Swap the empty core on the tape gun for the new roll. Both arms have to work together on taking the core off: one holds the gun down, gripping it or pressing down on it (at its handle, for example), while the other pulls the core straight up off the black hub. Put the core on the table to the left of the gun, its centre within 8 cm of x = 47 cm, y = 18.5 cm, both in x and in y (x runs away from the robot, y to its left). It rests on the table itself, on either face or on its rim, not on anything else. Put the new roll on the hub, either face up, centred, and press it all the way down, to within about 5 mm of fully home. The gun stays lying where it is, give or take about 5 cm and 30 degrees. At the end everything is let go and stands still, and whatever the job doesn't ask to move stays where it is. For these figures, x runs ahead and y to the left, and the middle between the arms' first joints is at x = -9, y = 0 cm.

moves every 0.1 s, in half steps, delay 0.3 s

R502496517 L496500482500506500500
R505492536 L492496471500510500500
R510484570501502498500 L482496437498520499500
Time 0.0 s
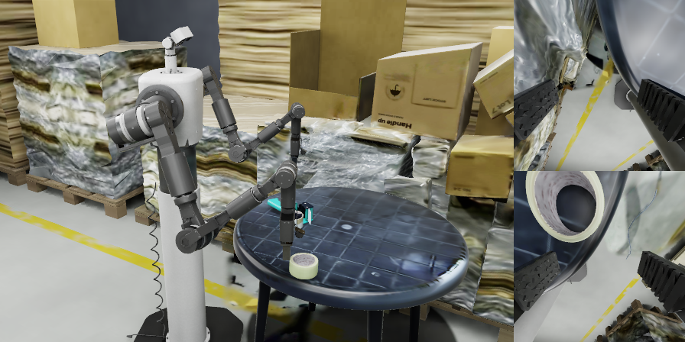C520 R525694590501600499490500400080e457673587 L546692804500600502489502401080e479670783

R514478598 L477494408498528499500e474518495
R517472620501500498500 L470494387498532499500e472518497
R519470632501502498500e536480572 L468496383501536498500
R520468637e536476575 L465496376500538500500
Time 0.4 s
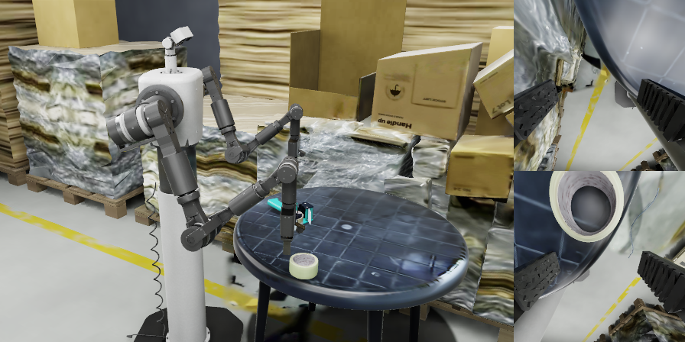C520 R527692599500600499488499401080e460673593 L543692792499600501477500403080e477671779

R518470636503500500500 L466494372498540499500e484504481
R518470636 L465494374498538499500e493504490
R517468638501500498500 L466494379500538500500
R517466640501502498500 L466494379500536500500
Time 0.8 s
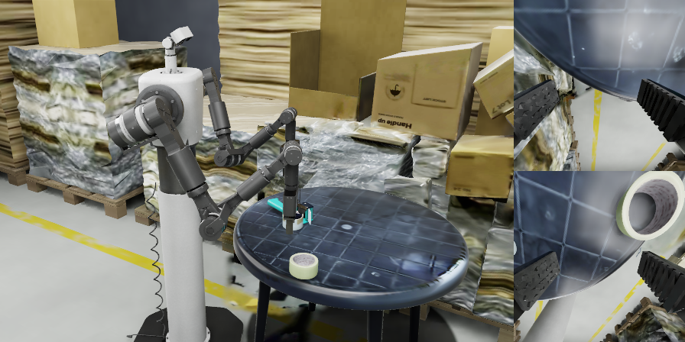C520 R530687625500600499486499401080e467669609 L536690766500600500451500413080e471672774

R517466638 L464494375498536499500e512490484
R515468626503500500500e528454563 L468494386498534499500e524488498
R514472615e528452549 L474492401501530498500
R511478578 L484492431502520497500
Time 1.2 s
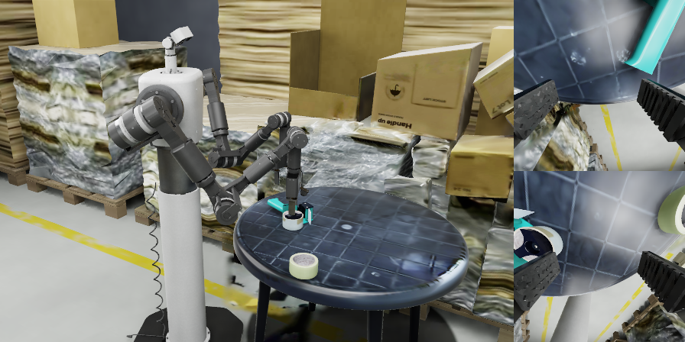C520 R534681653500600499483499401080e472662628 L527689738499600500428499430080e470671769

R505484554501500498500 L491494456500514497500e526488505
R501492528 L497498480498506499500e520494513
R498496509e510494490 L506498502
R499496502e509496484 L505498504
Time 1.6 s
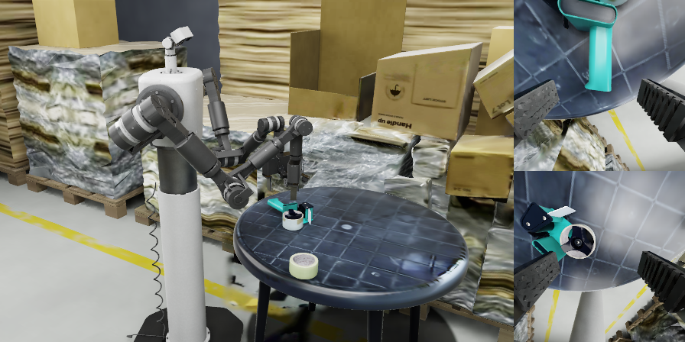C520 R537677673500600499483499402080e476654638 L521689719498600500416499446080e473669767

R502498497 L505500504
L503500502
hold
hold
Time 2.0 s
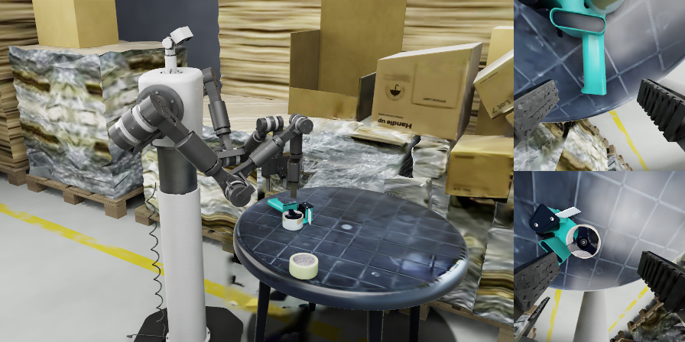C520 R537676675500600500482500402080e477653638 L521689717499600500415499448080e475668767

hold
R502506501500494497460 L504516501
R503514500500490493460 L507532500500502500500
R506528499500480483460 L509556502502504501500e518510546
R507540500501470476469e482540437 L510576500e523512560
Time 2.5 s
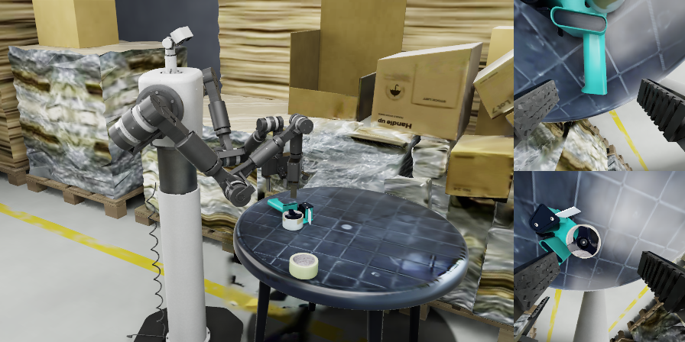C520 R537676675501600500483500401072e477653637 L521689717499600499415499447080e476668769

R507552498499464472483e477546420 L510578510
R513558490497462468495 L506570509503502500500
R503562492498472479500 L499556504e505508534
R498564493500484487500 L496544505e510504533
